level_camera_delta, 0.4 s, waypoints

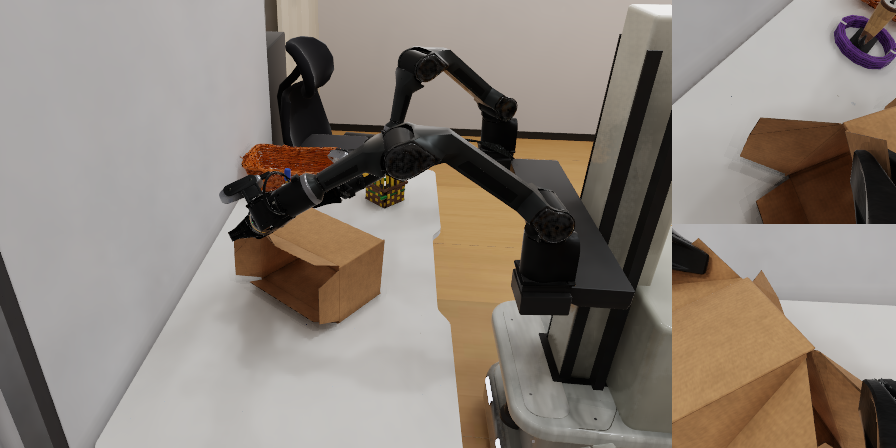R -52 626 1221, -84 28 -46, -39 27 88, 0. L -162 582 1029, -21 57 79, 87 -26 42, 3. Camera 758, 0 49 87, 100 0 0

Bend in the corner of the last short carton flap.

R504521489503500497500 L501499502501500500497
